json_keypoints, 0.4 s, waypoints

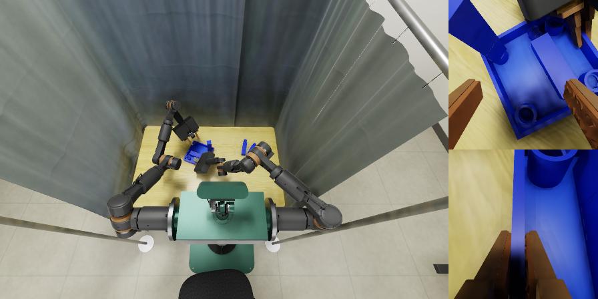R 410 180 23, 25 61 -75, 93 -38 0, 6. L 527 182 134, -33 -45 -83, -65 74 -14, 50. Camera -133 2 1233, 48 -1 -88, 0 -100 1
{"right": {"points": [379.6, 106.6, 112.7, 397.8, 184.9, 22.7, 422.0, 175.1, 22.8]}, "left": {"points": [566.2, 235.4, 234.1, 504.2, 207.7, 129.2, 549.7, 155.9, 139.2]}}

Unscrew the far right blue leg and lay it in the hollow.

{"right": {"points": [377.0, 108.2, 112.4, 397.2, 185.9, 22.7, 415.8, 178.5, 22.7]}, "left": {"points": [548.2, 151.2, 279.4, 520.3, 166.8, 158.6, 545.3, 101.9, 164.6]}}
